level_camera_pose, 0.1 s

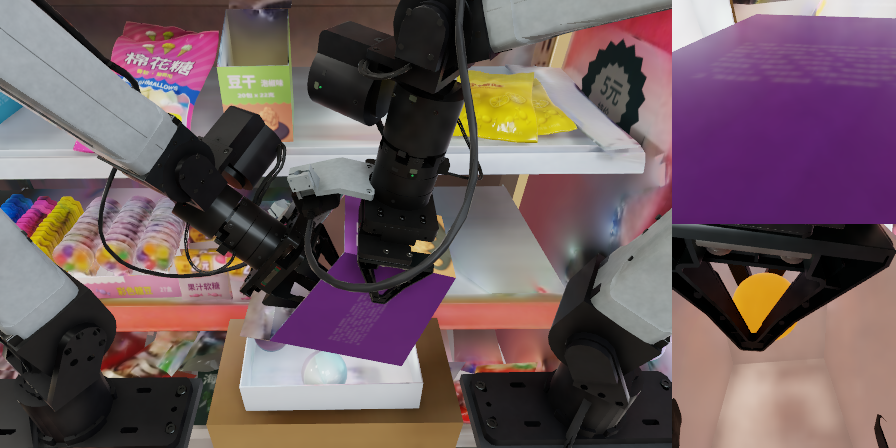R 47 317 359, -15 99 4, 5 -4 100, 94. L 1 365 354, 79 59 -19, 58 -81 -7, 39. Camera 306, 0 60 80, 100 0 0
R512579340485599504505496600094 L500591338579559481558419493039

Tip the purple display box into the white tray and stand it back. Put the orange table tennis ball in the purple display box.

R512579340485599504506496600089 L501592338578559480559419493036
